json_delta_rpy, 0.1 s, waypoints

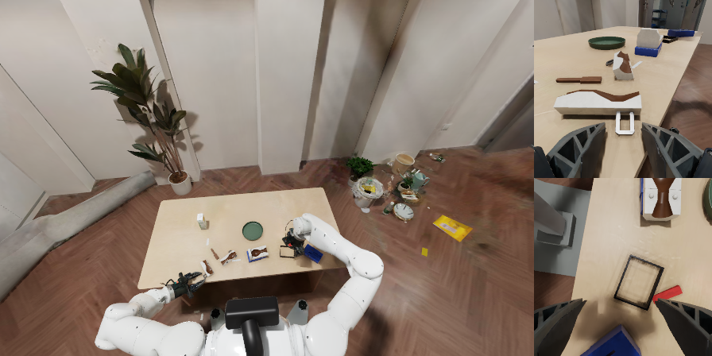R 447 -208 125, -1 18 -98, 97 24 4, 70. L 366 301 13, 51 -77 -38, -84 -55 -1, 35. Camera -78 -30 1257, 68 -5 -73, -7 -100 0

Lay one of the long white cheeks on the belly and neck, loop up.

{"right": {"position": {"x": 0.7, "y": -0.1, "z": 0.0}, "rotation": {"roll": -0.3, "pitch": 0.0, "yaw": -0.4}}, "left": {"position": {"x": 2.7, "y": -4.6, "z": -2.0}, "rotation": {"roll": 0.1, "pitch": 0.5, "yaw": 0.3}, "grip": 0.43}}
